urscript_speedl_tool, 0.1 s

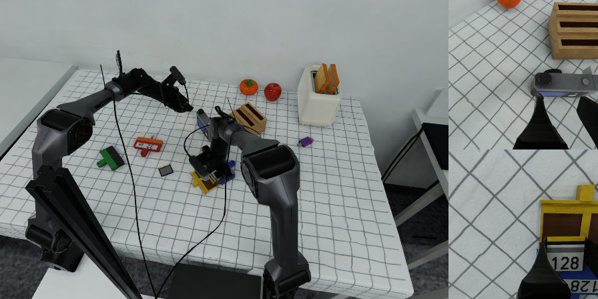R -30 728 465, -13 99 -9, -59 0 81, 45. L -133 628 710, 60 73 32, 49 -2 -87, 40. Camera 766, 0 78 62, 100 -1 0

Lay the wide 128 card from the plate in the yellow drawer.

speedl(in_tool([0.006, 0.002, 0.015, -0.04, -0.01, 0.07]), a=5) # right
rq_move(255) # right
speedl(in_tool([0.000, 0.000, 0.000, 0.00, 0.00, 0.00]), a=5) # left
rq_move(154) # left
